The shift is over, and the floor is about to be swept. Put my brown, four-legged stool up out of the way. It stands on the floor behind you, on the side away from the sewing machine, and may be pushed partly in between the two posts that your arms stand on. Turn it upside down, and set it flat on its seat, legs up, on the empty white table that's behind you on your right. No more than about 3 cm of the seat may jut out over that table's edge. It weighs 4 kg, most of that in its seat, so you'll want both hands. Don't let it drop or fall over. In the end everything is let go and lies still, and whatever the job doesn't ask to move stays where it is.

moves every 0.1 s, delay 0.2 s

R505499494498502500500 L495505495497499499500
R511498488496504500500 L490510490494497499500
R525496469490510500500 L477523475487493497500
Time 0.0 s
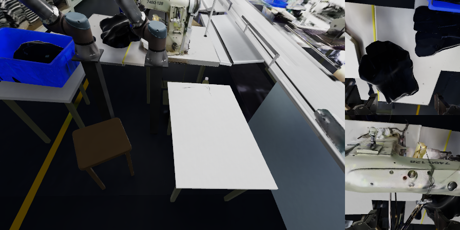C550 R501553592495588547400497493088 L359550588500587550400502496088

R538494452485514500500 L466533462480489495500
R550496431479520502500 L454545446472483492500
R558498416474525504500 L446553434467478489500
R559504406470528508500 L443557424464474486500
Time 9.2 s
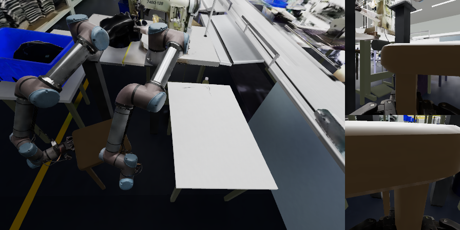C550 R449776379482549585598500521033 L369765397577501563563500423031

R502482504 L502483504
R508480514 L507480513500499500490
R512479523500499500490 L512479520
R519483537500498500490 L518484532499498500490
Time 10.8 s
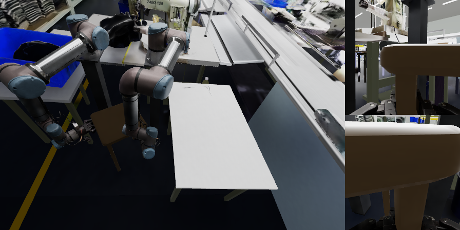C550 R472769424474548584595500530033 L391758436572501570570500428031

R524521545 L522522539
R516523532 L515522527
R510522520 L509521517
R506516513 L505516511
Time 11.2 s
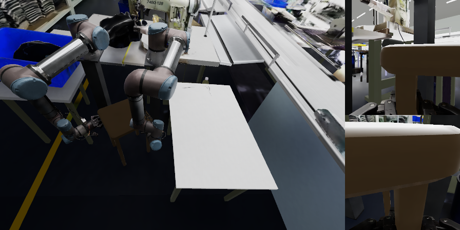C550 R479772438472549583595500532033 L398760447570501572572500430031

R504511507 L503511506
R503507505 L502507504
R502505504 L501504503
R502503503 L501503503
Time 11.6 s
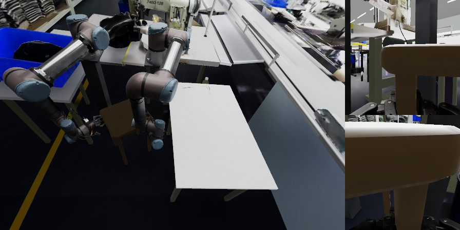C550 R481775441471549583595500533033 L400764450570501572572500430031

R502503503 L501502502
R502502502 L501501502
R501501502
hold
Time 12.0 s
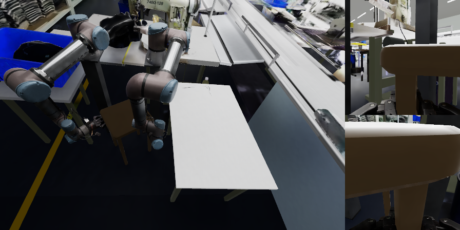C550 R481776442471549583595500533033 L400765451570501572572500430031

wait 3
R501500500500500500530
R501500500501500500530
R501500501502500501530
R501500501504501501530
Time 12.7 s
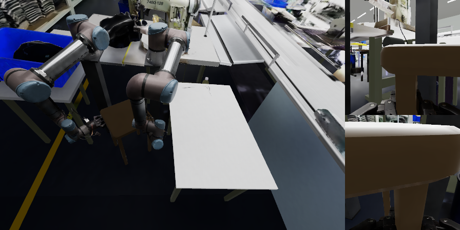C550 R481776442471548583595500533033 L400765451570501572572500430031

R500500501511502504530
R499500501517503506515
R499500501522504508500
R499499501526504508500
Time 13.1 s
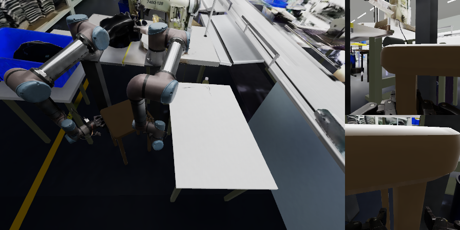C550 R482776443472545585595500532062 L400765451569500572572500431031

R499498501527505509500
R499498500528505509500
R500497500528505508500
R500497500529505508500
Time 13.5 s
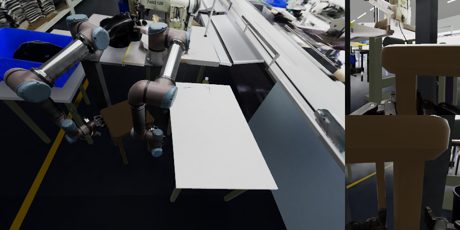C550 R482776443473525593596500528062 L400765451569500572572500431031

R500497500528505507500
R500497499528505507500
R500498499524504506500
R500498499521504505500
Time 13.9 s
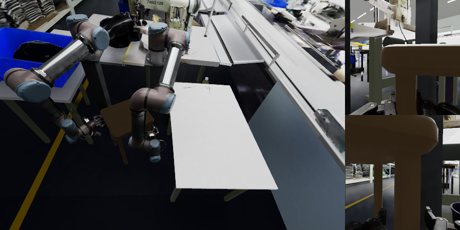C550 R482776443476500597597500524062 L400765451569500572572500431031

R500498499515503504460
R500499500511502503460
R500499500507501501460
R500500500504501501490
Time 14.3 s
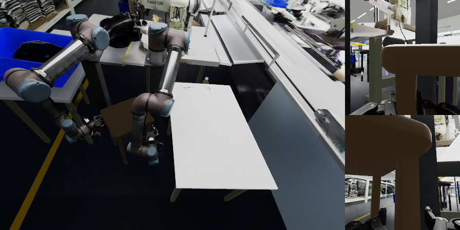C550 R482776443480481596598500521062 L400765451569500572572500431031

R499500500502500500460
R499500499501500500460
R500500500500500500466
R500500500500500500466
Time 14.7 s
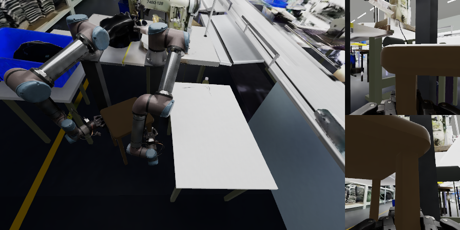C550 R482775443481477595598500520034 L400765451569500572572500431031

R500500500499500500466
hold
R500498499 L499499500
R500496499 L500497499
